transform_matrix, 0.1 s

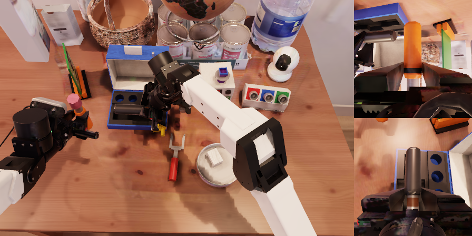R 436 105 58, 8 55 -83, 99 1 10, 29. L 370 252 139, 84 -20 -50, 23 97 0, 29. Camera 4 -3 778, 49 1 -87, 3 -100 1
right matrix: -0.063 0.995 0.083 0.436 0.833 0.007 0.554 0.105 0.550 0.104 -0.829 0.058; gripper: 0.029
left matrix: -0.487 0.232 0.842 0.370 0.116 0.973 -0.200 0.252 -0.866 0.000 -0.501 0.139; gripper: 0.029

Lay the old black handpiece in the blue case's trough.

right matrix: -0.063 0.995 0.083 0.435 0.832 0.007 0.554 0.105 0.551 0.104 -0.828 0.040; gripper: 0.016
left matrix: -0.486 0.232 0.842 0.370 0.116 0.973 -0.201 0.252 -0.866 0.000 -0.500 0.139; gripper: 0.016
